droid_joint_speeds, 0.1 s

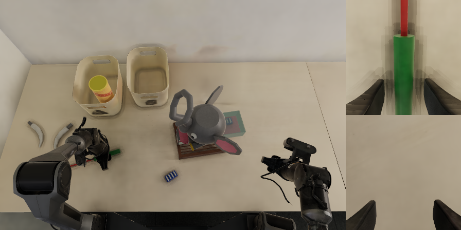R joints -12 53 -35 -2 56 10, 177 -344 161, 30 -14 -94, -40 -92 0, 57. L joints -1 103 -44 -2 35 -106, 261 295 16, 0 0 -100, 95 32 0, 40. Camera 21 8 915, 42 1 -91, 0 -100 -1

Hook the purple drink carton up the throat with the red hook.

[0.00, 0.00, 0.00, 0.00, 0.00, 0.00, 0.41, 0.01, 0.01, -0.01, 0.07, 0.01, -0.12, 0.58]
